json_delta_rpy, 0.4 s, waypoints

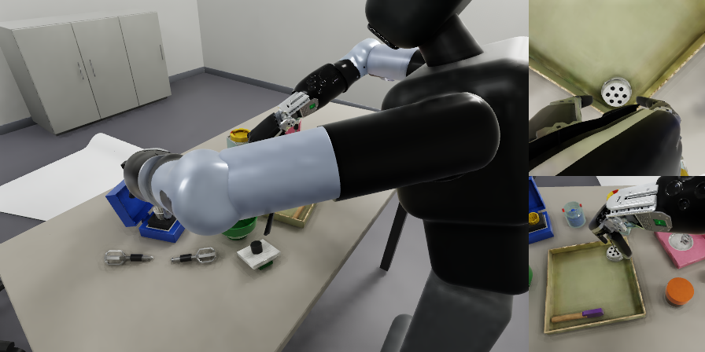R 395 -9 39, 0 0 -100, 66 75 0, 55, tips 1 8 146, -9 79 135, -10 40 76, -28 43 76, -45 48 72. L 457 297 52, -1 1 -100, 92 -38 -1, 32, tips -21 16 141, -11 64 127, 0 49 79, 16 48 69, 34 54 70. Camera -32 591 496, 49 -67 -56, -81 -59 0

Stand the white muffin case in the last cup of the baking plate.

{"right": {"position": {"x": 0.2, "y": 0.0, "z": 0.0}, "grip": 0.63, "thumb": {"thumb_x": 0.0, "thumb_y": 0.3, "thumb_z": 0.0}, "index": {"index_x": 0.0, "index_y": -0.2, "index_z": 0.0}, "ring": {"ring_x": 0.0, "ring_y": 0.0, "ring_z": -0.1}}, "left": {"position": {"x": 0.0, "y": 0.2, "z": -1.1}, "rotation": {"roll": 0.0, "pitch": 0.1, "yaw": 0.0}, "grip": 0.55, "thumb": {"thumb_x": -0.1, "thumb_y": -7.6, "thumb_z": 1.4}, "index": {"index_x": 0.0, "index_y": 3.2, "index_z": 1.5}}}
